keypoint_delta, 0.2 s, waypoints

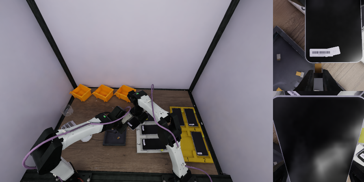R 24 755 435, 1 100 -1, 68 -2 -73, 76. L -67 750 379, 39 86 33, 68 -3 -73, 11. Camera 859, 1 73 69, 100 -1 0

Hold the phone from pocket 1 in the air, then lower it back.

R500500500528499470472501530 L500502500493500506508500490
